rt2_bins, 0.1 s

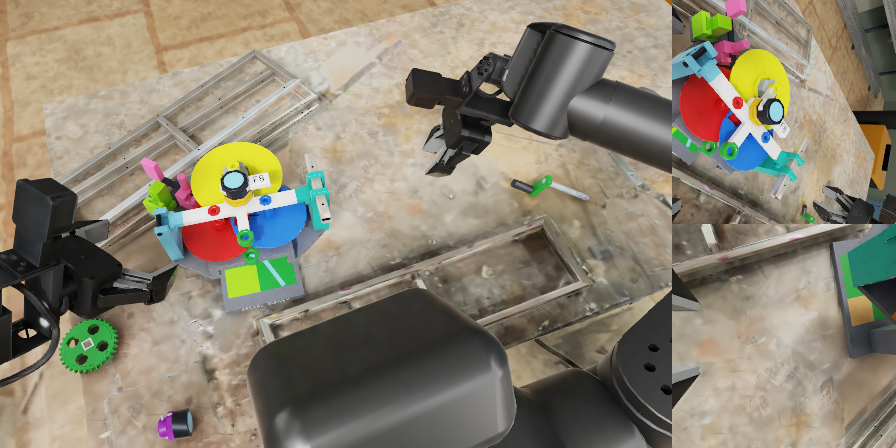R 453 -301 208, 18 31 -93, 93 -35 7, 43. L 376 161 327, 50 -65 -58, -80 -61 0, 106. Camera 12 44 877, 48 -18 -86, -35 -94 0

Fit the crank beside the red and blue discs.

0 127 117 123 123 130 127 151 128 128 128 128 128 128 0
